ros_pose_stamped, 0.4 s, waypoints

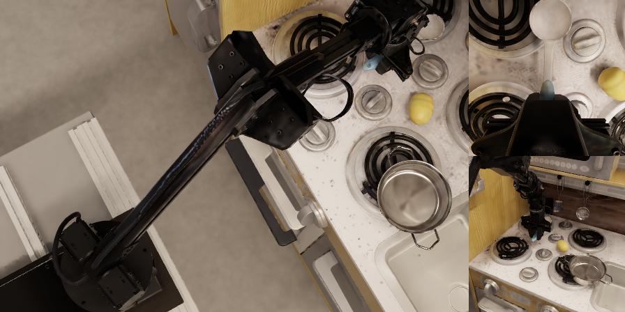R 441 92 49, 7 1 -100, 7 -100 0, 16. Camera 97 -109 923, 11 20 -97, 87 -49 0
pose: {position: {x: 0.4412, y: 0.0917, z: 0.0491}, orientation: {x: -0.999, y: -0.036, z: -0.034, w: 0.002}}
gripper: {position: 0.0165}

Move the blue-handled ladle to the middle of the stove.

pose: {position: {x: 0.4556, y: 0.0818, z: 0.0304}, orientation: {x: -0.999, y: -0.014, z: -0.033, w: 0.001}}
gripper: {position: 0.0095}
